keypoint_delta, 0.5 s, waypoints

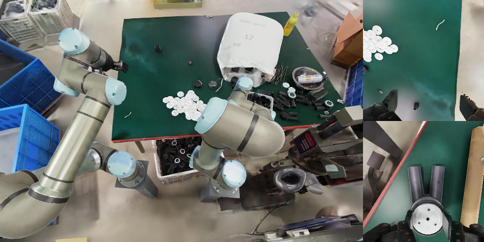R 315 994 577, 0 100 1, -59 0 80, 46. L -300 630 606, 5 88 48, -100 2 8, 88. Camera 1050, 1 88 47, 100 -1 0

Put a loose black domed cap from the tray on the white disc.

R512432508502501487495501511
